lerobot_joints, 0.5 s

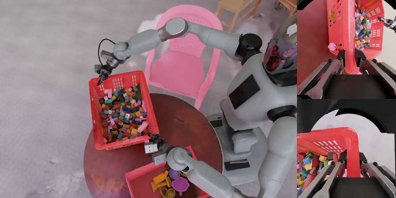R joints -153 -54 81 37 119 -25 -16, 792 -400 124, 63 17 -76, 7 -98 -16, 23. L joints 23 -47 20 -102 -132 30 -41, 517 17 148, 36 -68 -64, 5 -67 74, 23. Camera 580 425 1229, -8 -51 -86, -99 15 0
{"right_j1.pos": -153.5, "right_j2.pos": -53.7, "right_j3.pos": 81.3, "right_j4.pos": 36.7, "right_j5.pos": 119.3, "right_j6.pos": -25.3, "right_j7.pos": -15.8, "right_grip.pos": 23, "left_j1.pos": 23.2, "left_j2.pos": -46.8, "left_j3.pos": 19.7, "left_j4.pos": -102.0, "left_j5.pos": -132.3, "left_j6.pos": 30.0, "left_j7.pos": -40.7, "left_grip.pos": 23}

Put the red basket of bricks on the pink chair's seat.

{"right_j1.pos": -148.4, "right_j2.pos": -51.4, "right_j3.pos": 81.2, "right_j4.pos": 41.1, "right_j5.pos": 119.1, "right_j6.pos": -27.8, "right_j7.pos": -13.8, "right_grip.pos": 0, "left_j1.pos": 17.7, "left_j2.pos": -44.6, "left_j3.pos": 21.4, "left_j4.pos": -104.8, "left_j5.pos": -138.8, "left_j6.pos": 28.2, "left_j7.pos": -44.4, "left_grip.pos": 0}
